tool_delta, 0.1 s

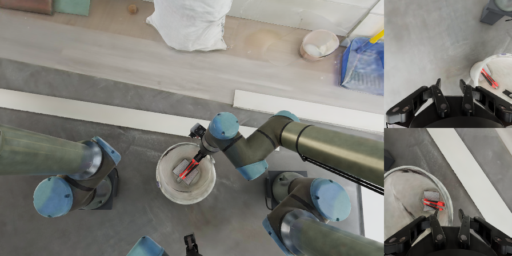R 51 751 74, -13 98 -14, 66 19 72, 56. L 8 633 -246, 0 100 0, -24 0 97, 56. Camera 884, 0 97 24, 100 0 0

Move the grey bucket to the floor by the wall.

R500499503500500500499 L500500500500500500499
